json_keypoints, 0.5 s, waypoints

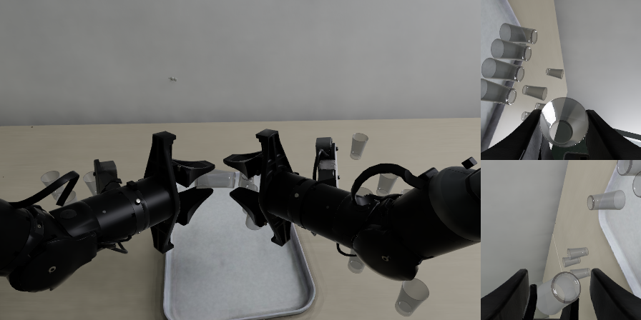R 358 -13 148, 67 70 -25, -22 -14 -96, 49. L 352 38 151, 74 -62 -28, 26 -12 96, 32. Camera 6 -21 462, 78 1 -63, 0 -100 -2
{"right": {"points": [277.5, -96.8, 178.7, 365.4, -8.3, 181.3, 350.1, -17.6, 115.1]}, "left": {"points": [264.2, 112.4, 184.0, 359.3, 35.2, 175.6, 345.5, 41.3, 125.6]}}

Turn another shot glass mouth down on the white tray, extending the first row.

{"right": {"points": [273.9, -90.4, 173.4, 363.7, -6.0, 174.4, 348.0, -7.2, 120.8]}, "left": {"points": [263.4, 107.4, 177.2, 359.2, 31.4, 173.6, 345.6, 31.9, 127.0]}}
